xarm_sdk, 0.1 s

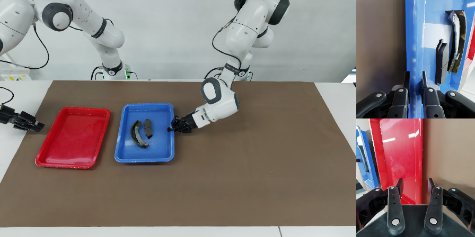R 518 -644 62, 3 74 -68, -6 -67 -74, 47. L 516 -35 39, 0 -79 -62, 1 -62 79, 16. Camera 1053 -28 861, -59 3 -80, 2 100 2
right.set_servo_cartesian([517.5, -644.2, 61.7, -132.6, 1.3, -3.3])
right.set_gripper_position(453)
left.set_servo_cartesian([516.1, -34.8, 39.0, 128.2, 0.4, 0.5])
left.set_gripper_position(151)

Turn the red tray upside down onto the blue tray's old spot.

right.set_servo_cartesian([520.6, -639.5, 64.4, -129.9, 0.1, -3.8])
right.set_gripper_position(450)
left.set_servo_cartesian([516.1, -34.8, 38.9, 128.1, 0.4, 0.5])
left.set_gripper_position(0)
